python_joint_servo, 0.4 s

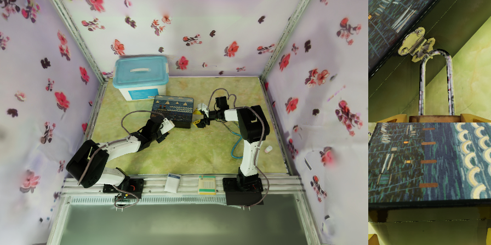R joints 12 117 61 3 -63 -49, 376 -70 60, 8 93 -36, 100 -9 -1, 63. L joints -37 80 33 3 -7 24, 299 105 73, 64 -34 -69, -71 -60 -36, 29. Camera -165 -3 950, 50 -1 -87, -1 -100 0
right.servo_j([0.214, 2.042, 1.060, 0.057, -1.093, -0.853])
right.gripper.move(0.063)
left.servo_j([-0.646, 1.388, 0.573, 0.060, -0.114, 0.422])
left.gripper.move(0.029)

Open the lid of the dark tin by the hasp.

right.servo_j([0.251, 2.073, 1.079, 0.069, -1.148, -0.852])
right.gripper.move(0.064)
left.servo_j([-0.599, 1.403, 0.538, 0.171, 0.144, 0.733])
left.gripper.move(0.019)
